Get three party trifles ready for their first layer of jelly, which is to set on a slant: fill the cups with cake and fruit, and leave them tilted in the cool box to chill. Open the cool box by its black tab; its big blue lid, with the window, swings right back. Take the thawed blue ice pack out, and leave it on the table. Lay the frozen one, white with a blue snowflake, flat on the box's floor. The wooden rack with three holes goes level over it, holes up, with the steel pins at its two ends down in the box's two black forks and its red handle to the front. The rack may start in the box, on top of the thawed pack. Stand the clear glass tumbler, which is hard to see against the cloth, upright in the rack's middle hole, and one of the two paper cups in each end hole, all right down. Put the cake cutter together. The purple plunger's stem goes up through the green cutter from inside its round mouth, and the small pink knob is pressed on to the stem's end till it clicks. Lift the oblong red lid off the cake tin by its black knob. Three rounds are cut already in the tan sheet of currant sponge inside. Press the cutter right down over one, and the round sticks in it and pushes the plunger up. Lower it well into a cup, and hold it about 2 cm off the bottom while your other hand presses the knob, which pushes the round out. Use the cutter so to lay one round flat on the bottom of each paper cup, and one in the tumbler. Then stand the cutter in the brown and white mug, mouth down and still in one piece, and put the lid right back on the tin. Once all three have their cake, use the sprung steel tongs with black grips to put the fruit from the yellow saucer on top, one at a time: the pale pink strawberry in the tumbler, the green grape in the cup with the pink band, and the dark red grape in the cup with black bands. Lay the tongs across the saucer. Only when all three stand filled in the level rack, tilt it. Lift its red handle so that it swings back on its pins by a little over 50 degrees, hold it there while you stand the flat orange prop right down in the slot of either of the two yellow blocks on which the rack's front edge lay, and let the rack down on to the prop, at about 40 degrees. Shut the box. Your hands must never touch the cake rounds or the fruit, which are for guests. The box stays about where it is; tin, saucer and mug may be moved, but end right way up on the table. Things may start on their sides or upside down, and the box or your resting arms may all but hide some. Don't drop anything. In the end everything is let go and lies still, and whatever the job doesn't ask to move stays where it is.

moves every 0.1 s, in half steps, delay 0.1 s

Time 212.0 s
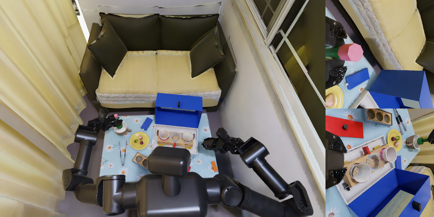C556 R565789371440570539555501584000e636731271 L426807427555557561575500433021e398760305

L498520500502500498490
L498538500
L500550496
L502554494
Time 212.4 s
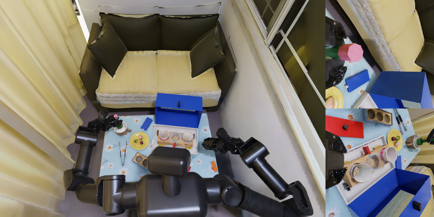C556 R565789371440570539555501584000e636731271 L426811428555555563575501433021e399761305

L502552494
L502552494
L502550496
L502544498
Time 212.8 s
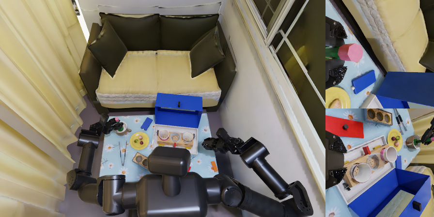C556 R566789371440570539555501584000e636731271 L426821427555556562575501433021e402764306

L502540498
L502524498
L502510498
hold
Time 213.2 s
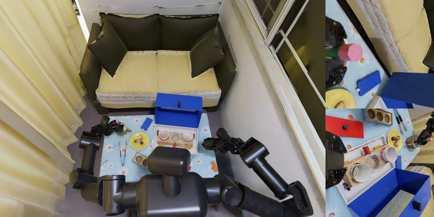C556 R566789371440570539555501584000e636731271 L426826427555556562575500434021e404765307

L502502498
L502504498
L502504498
L502504498
L502504496
L502504496
L502504498
L502506496
L500506496
L500504496
L500504498
L500504498
L500504496
L502504498
L502504498
L500504498
L500504498
L500504498
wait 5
L502500498500500500520
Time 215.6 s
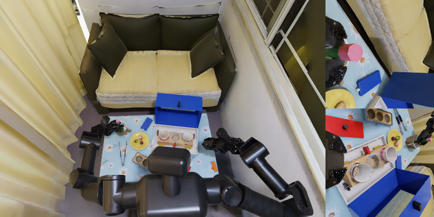C556 R566789371440570539555501584000e636731271 L426826427555556562575500433021e404765307

L502500500500500500520
L500500500500500500517
L498502498498500500508
hold
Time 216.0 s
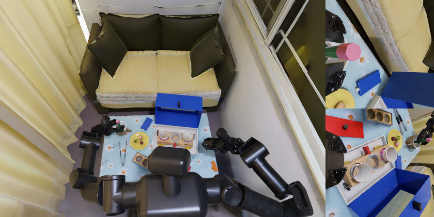C556 R566789371440570539555501584000e636731271 L426826427555556562574500433038e404765307

hold
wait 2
L487478487
L478456474
L469434456502506504500
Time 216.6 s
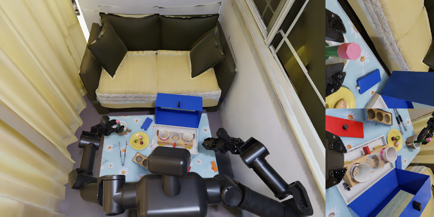C556 R566789371440570539555501584000e636731271 L424821425555556561574500433039e401762304

L472426440499512508500
L502436420497530518500
L535450406496544526500
L571472405496548530500
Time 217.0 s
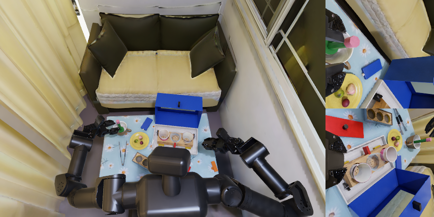C556 R566789371440570539555501584000e636731271 L424808410560563550560506420039e391754296

L591486406494548530500
L607498409492548526500e488482495
L606502417494544526500e498494504
L613508426496540522500
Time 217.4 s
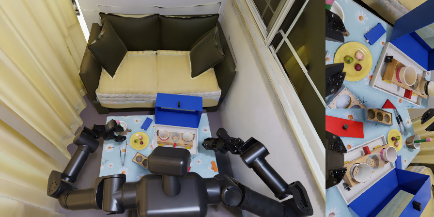C556 R566789371440570539555501584000e636731271 L440807394559575530533511406039e387748294

L615510428498540522500
L617518432497538520500
L619520436497538520500
L620526440497536518500
